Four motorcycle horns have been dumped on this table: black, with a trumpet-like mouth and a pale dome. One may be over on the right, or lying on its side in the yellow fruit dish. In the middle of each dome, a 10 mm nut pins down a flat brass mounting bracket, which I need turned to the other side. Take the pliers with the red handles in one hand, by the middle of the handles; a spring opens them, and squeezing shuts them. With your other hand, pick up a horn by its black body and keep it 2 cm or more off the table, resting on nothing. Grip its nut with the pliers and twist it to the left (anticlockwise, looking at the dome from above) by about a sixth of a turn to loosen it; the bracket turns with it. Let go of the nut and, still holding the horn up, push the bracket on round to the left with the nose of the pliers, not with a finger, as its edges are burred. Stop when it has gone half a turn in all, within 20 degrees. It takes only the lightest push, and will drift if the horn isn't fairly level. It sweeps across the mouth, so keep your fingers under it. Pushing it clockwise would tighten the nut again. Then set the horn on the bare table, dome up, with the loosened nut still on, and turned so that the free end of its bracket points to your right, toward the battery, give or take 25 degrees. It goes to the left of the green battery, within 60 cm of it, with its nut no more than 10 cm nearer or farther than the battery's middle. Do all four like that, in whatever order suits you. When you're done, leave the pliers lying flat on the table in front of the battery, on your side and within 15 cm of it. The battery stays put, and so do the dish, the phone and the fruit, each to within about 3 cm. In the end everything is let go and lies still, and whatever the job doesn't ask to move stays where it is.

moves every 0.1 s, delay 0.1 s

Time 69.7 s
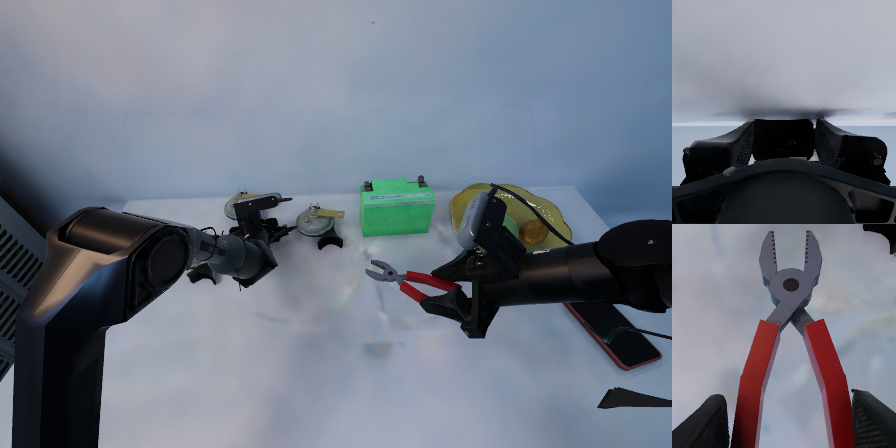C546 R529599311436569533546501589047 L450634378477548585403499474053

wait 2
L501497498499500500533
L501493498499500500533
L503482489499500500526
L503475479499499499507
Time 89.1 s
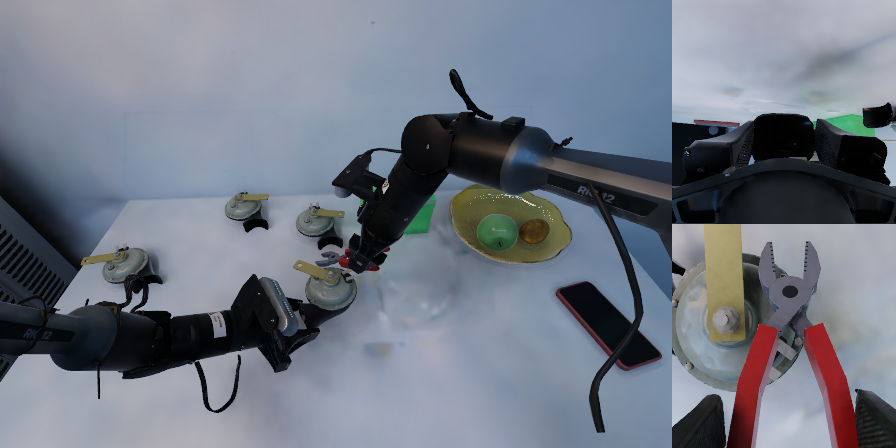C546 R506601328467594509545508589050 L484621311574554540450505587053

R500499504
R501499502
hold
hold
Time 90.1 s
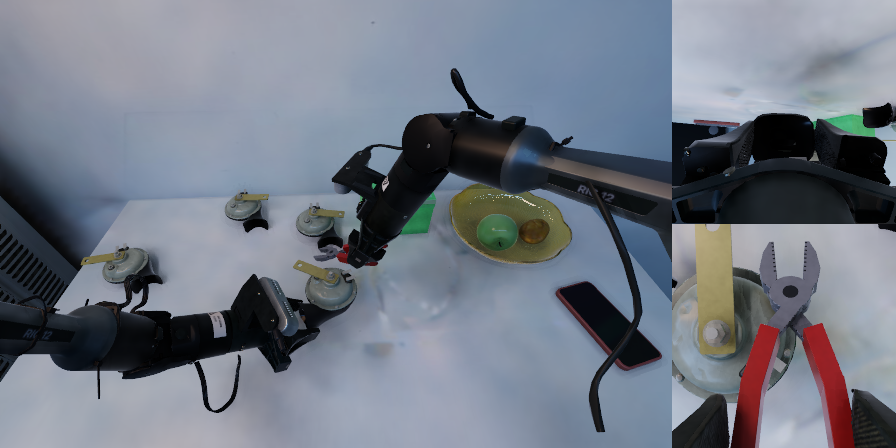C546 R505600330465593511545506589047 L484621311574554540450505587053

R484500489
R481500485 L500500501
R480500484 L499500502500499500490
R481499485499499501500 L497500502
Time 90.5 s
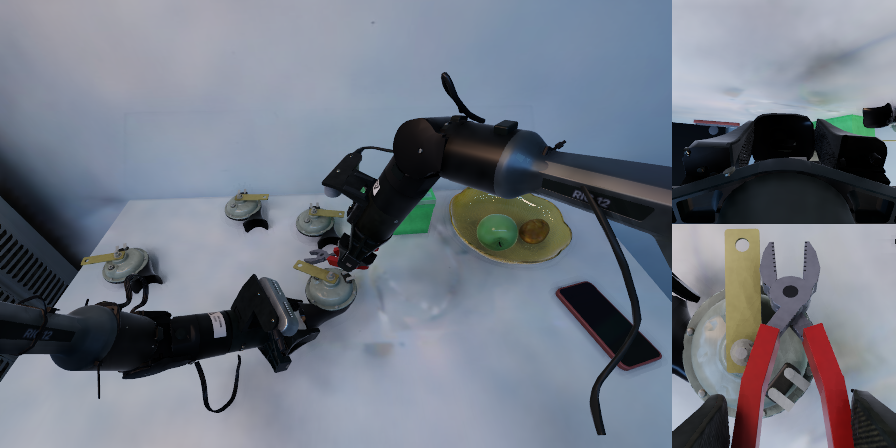C546 R501600328463592511543506590046 L484621310574554539450505587053

R483499485500498500500 L495499504500498500490
R484498485500497500500 L494499505500497500490
R486498486500496500500 L492499506500496500490
R488498487500495500500 L490499508500496500490
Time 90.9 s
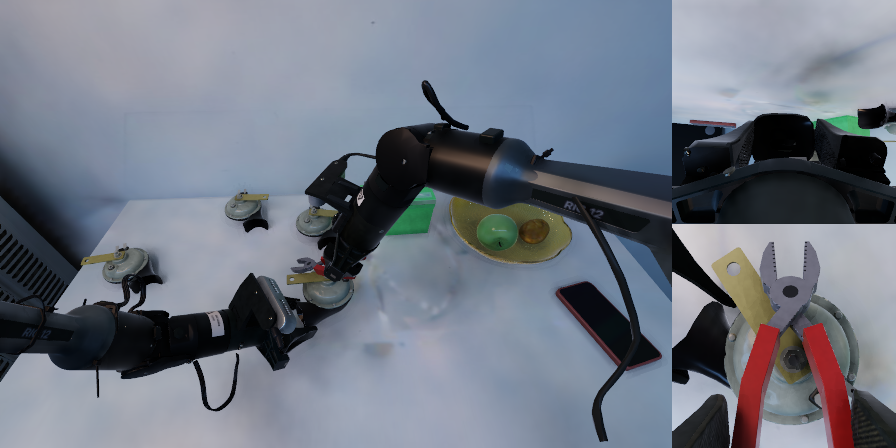C546 R496599323463592510542507591046 L483621311573555541449505586053

R491498489500494500500 L488499509500495500490
R494499490500494500500 L487499510500494500490
R495499490500493500500 L487499509501495500490
R496500489499493499500 L488498509501495500490
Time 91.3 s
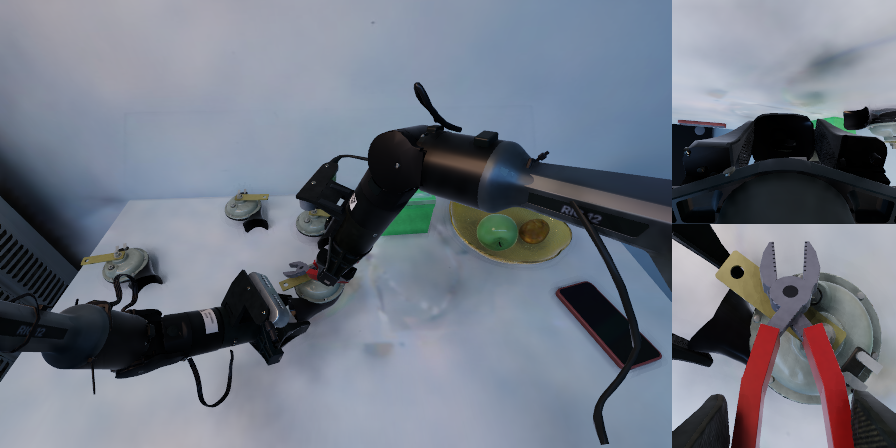C546 R494599322462592510538506592046 L479621314571555545444505583053

R496500489499493499500 L488498509500495500490
R496499488498493500500 L488498509500495499490
R497499489498493500500 L488498508500495499490
R497500490498494500500 L490497507501496499490
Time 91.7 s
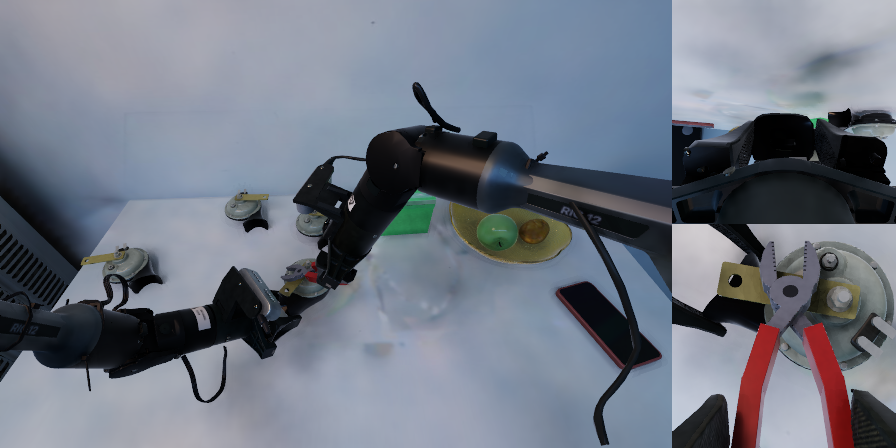C546 R493599320462592508533505594046 L475621316568555548440505580053

R498499490498495500500 L492497506501497499490
R499500492498495500500 L493497505501497499490
R500500493498495500500 L493497505500497499490
R500500493498495500500 L495497504
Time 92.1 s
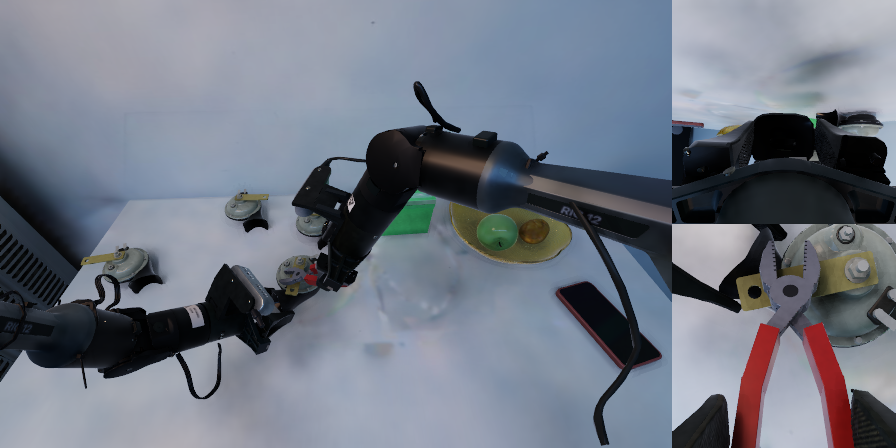C546 R493599319462592507529505596046 L472621318566555551436505577053

R502500495499496500500 L496497504
R503500497499497500500 L496497503501498499490
R502500496498497500500 L498497503
R501500495 L500497502
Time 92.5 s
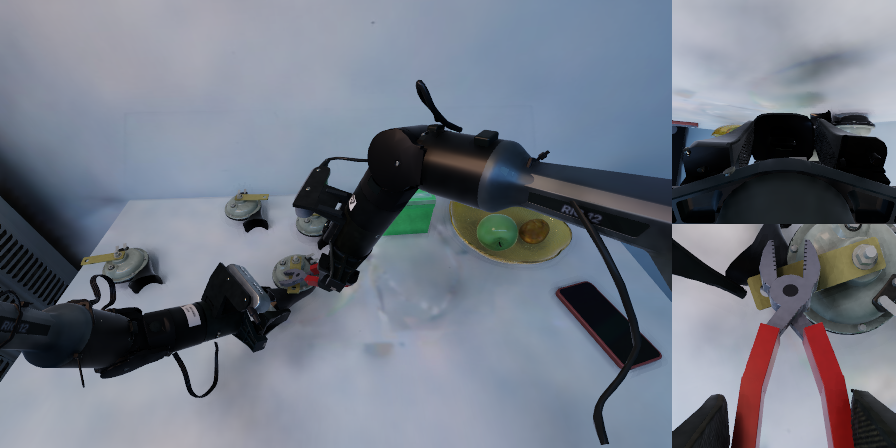C546 R493599319462592506526505596046 L471621319565555553435505576053

R501500495 L500497501
R500500495 L500497501
R500500495 L501497501
R500500496 L501497501
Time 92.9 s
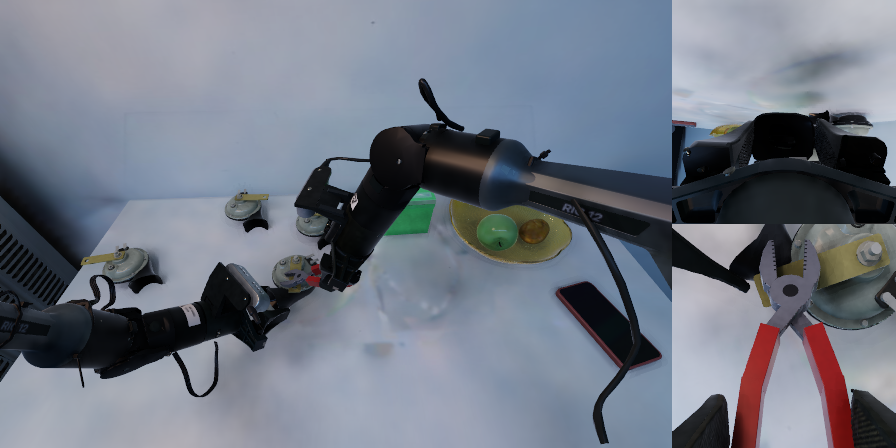C546 R494599319462592505525506597046 L470621319564555553434505575053

R500500497 L501497501
R500500499 L501498501
L501498500
hold
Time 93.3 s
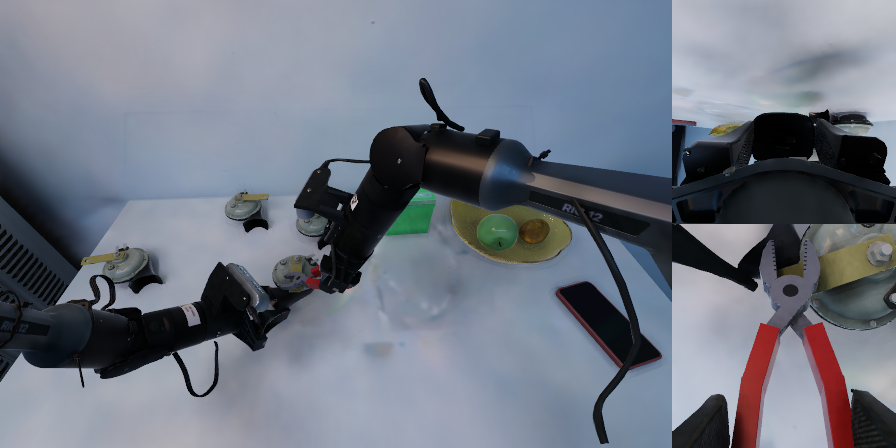C546 R494599318461592503524507597046 L470621319565555553434505575053

hold
hold
hold
hold
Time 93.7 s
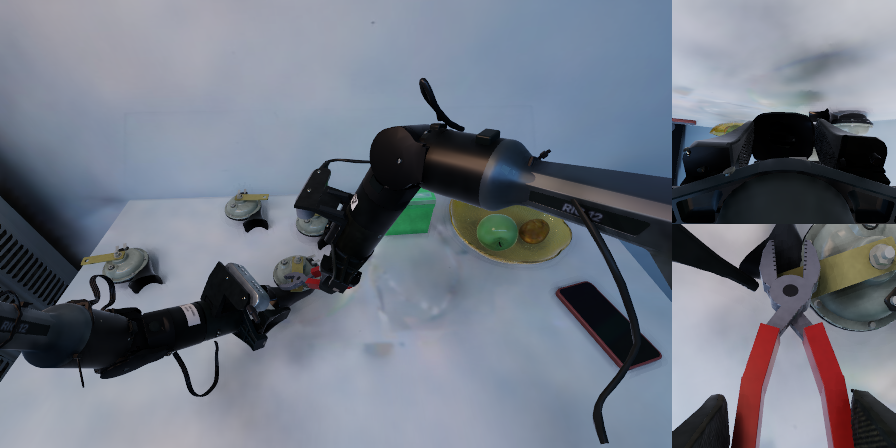C546 R494599318461592503524507597046 L471621319565554553434505575053

hold
hold
hold
hold
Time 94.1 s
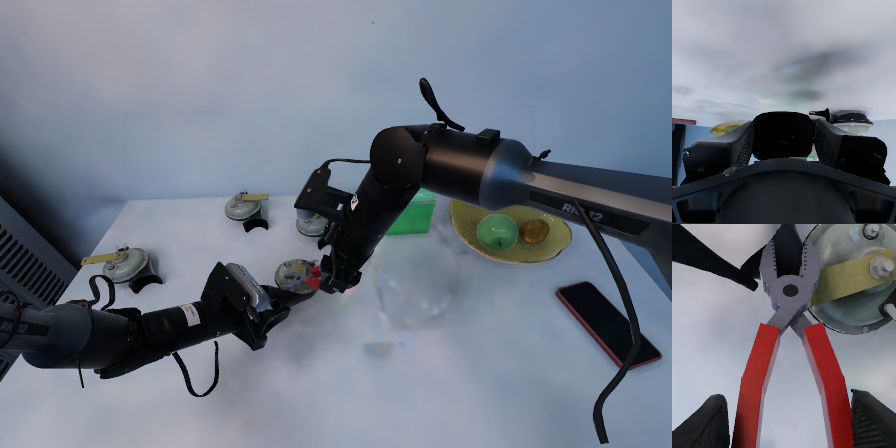C546 R494599318461592503524507597046 L471621319565554553434505575053

hold
hold
hold
hold
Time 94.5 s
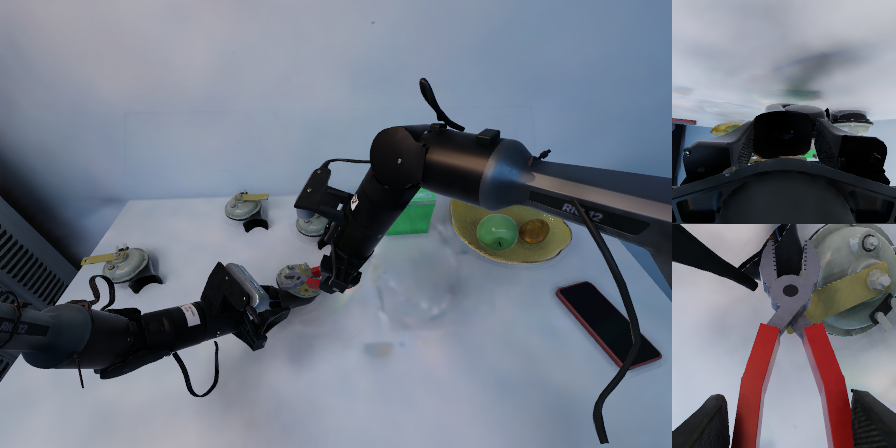C546 R494599318461592503524507597046 L471621319565554553434505575053

hold
hold
hold
hold
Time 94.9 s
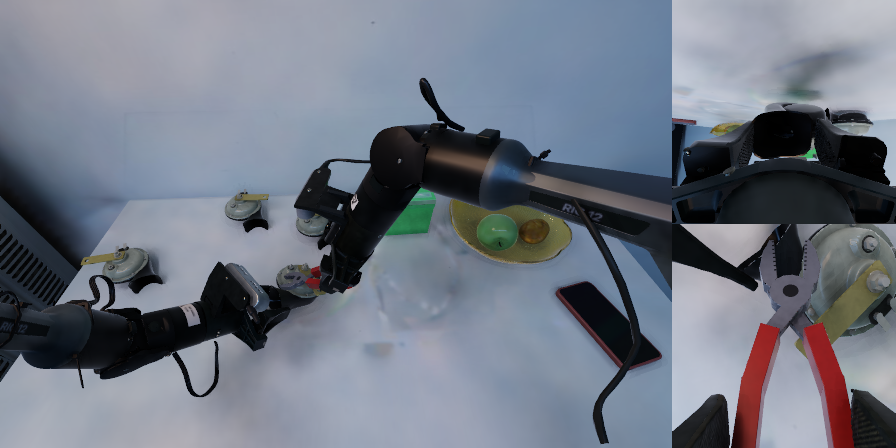C546 R494599318461592503524507597046 L471621319565554553434505575053

hold
hold
hold
hold
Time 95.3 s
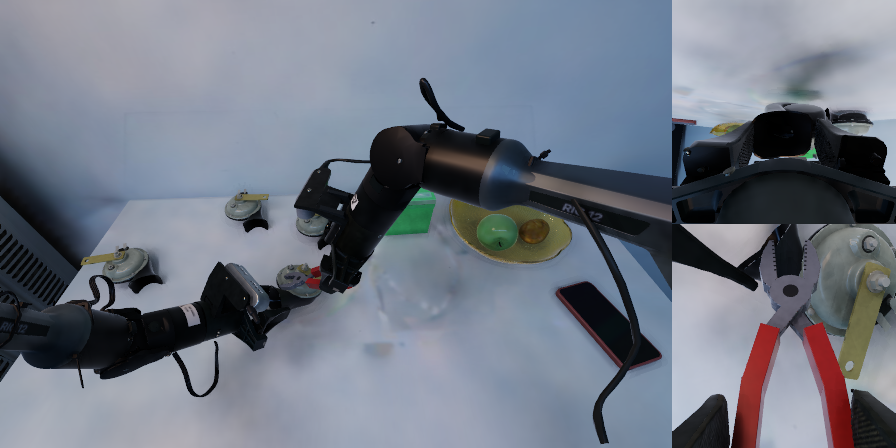C546 R494599318461592503524507597046 L471621319565554553434505575053

hold
hold
hold
hold
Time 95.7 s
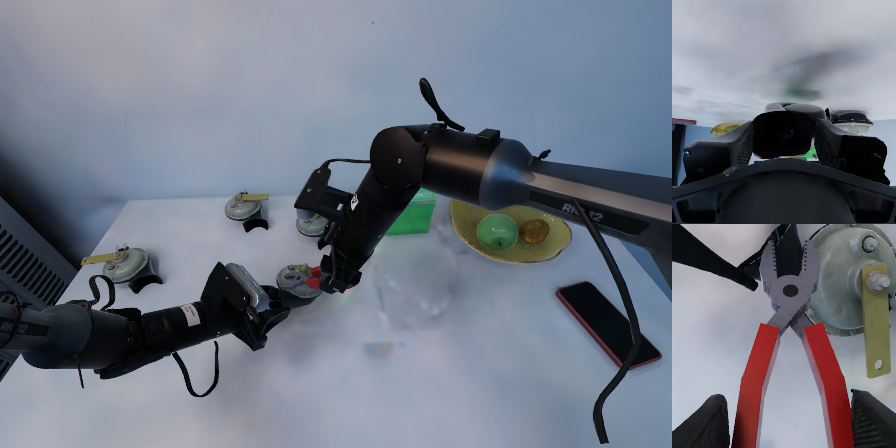C546 R494599318461592503524507597046 L471621319565554553434505575053

hold
hold
hold
hold
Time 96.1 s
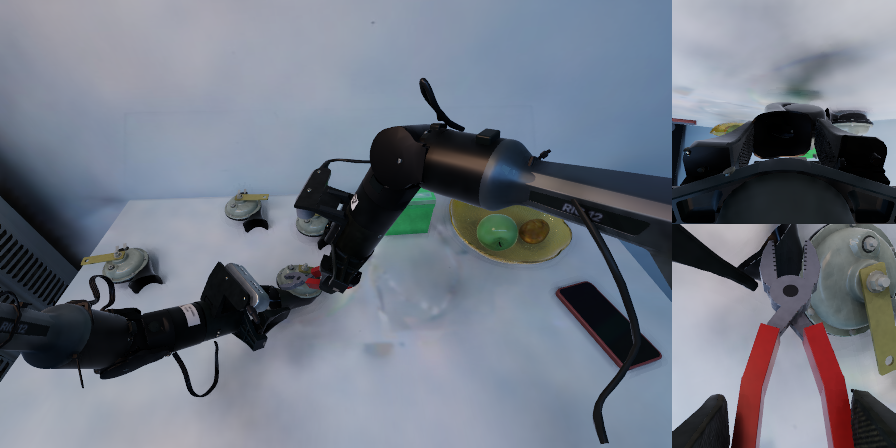C546 R494599318461592503524507597046 L471621319565554553434505575053

hold
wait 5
R500496500
R500492499501501501500
R502486501501501502500 L500503500
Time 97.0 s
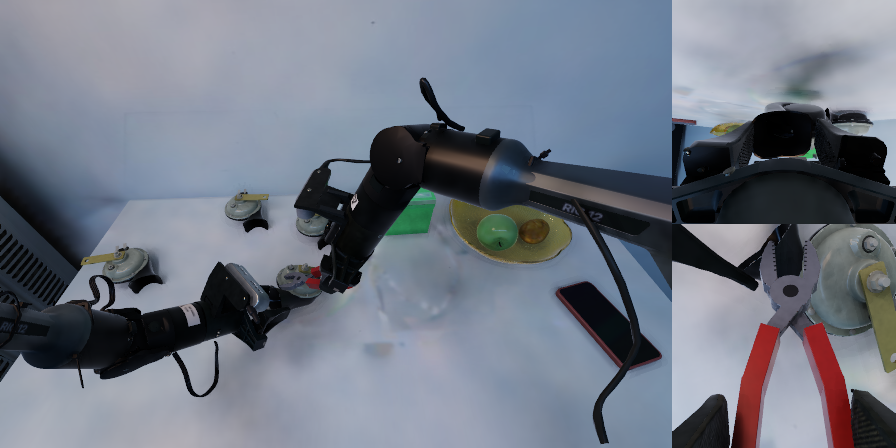C546 R494599318462592503524507597046 L471621319565554553434505575053

R504480502502502503500 L499507500
R511480508503504504500 L497513498
R516483512504506505500 L495518495
R520488516504507504500 L493520493
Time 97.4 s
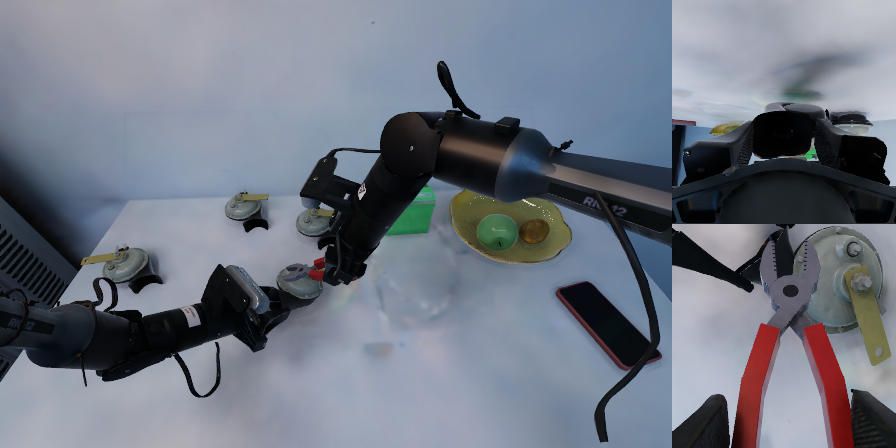C546 R496594319459591506526506596046 L470623319565554554434504575053

R521493518505507504500 L493520492
R519494518505507503500 L492522491497500502490
R517494516505506503500 L492524491496500503490
R513494513504505503500 L492525490495500504490
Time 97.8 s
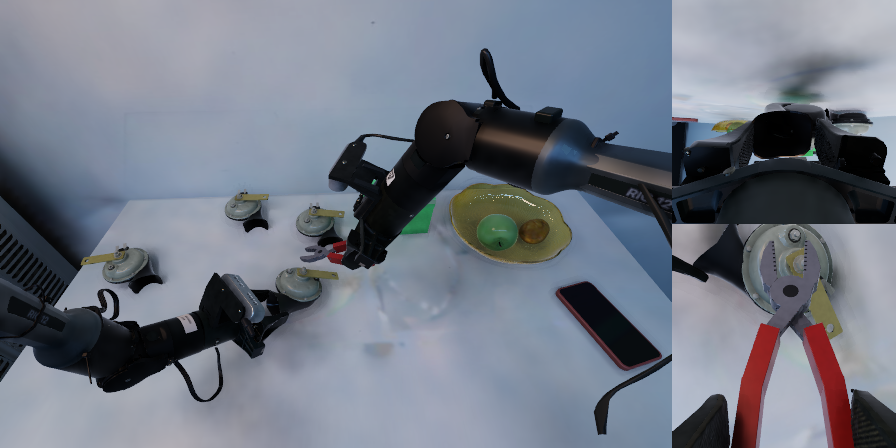C546 R503592325458590512534503594046 L470624319567549556435503576053

R508495508503503502500 L492524490494499504490
R506496507503502502500 L492524490493499504490
R506496506503502502500 L493523490492499504490
R506496507503503502500 L493523490492499504490
